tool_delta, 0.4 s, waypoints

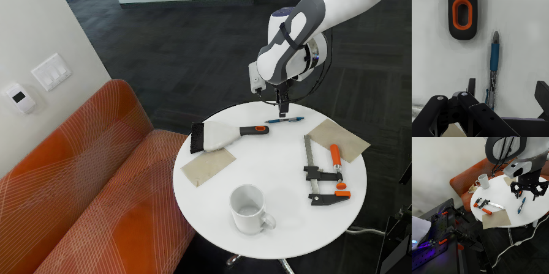R 137 650 696, -3 100 1, 5 -1 100, 72. Camera 707, -15 72 68, 98 20 0

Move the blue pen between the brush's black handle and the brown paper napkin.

R490490437502496500516
